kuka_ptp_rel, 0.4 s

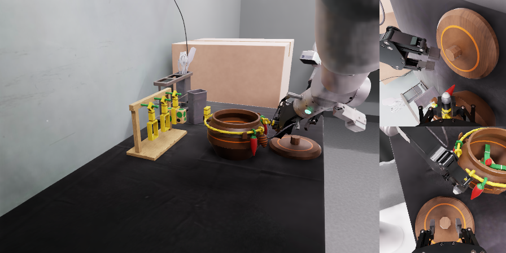R joints 70 73 -104 -121 52 18 16, 317 -112 79, 22 68 -70, 95 -31 0, 39. L joints -84 33 122 -117 28 30 -17, 370 -44 92, 49 -64 -60, -8 65 -76, 17. Camera 275 695 364, 42 -83 -37, -90 -44 -2

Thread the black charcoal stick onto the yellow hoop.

R: GRIP(40.3)
L: PTP_REL {A1 1.88, A2 -3.40, A3 -1.60, A4 0.21, A5 -1.07, A6 6.96, A7 -2.59}
L: GRIP(0.0)
